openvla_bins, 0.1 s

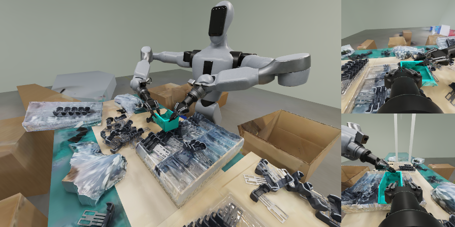R -73 14 720, 50 72 -48, -84 27 -48, 28. L -6 39 675, -69 71 -12, -55 -41 73, 2. Camera 582, 0 -87 -50

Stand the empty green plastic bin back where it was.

128 128 128 128 128 128 0 128 128 128 128 128 128 0
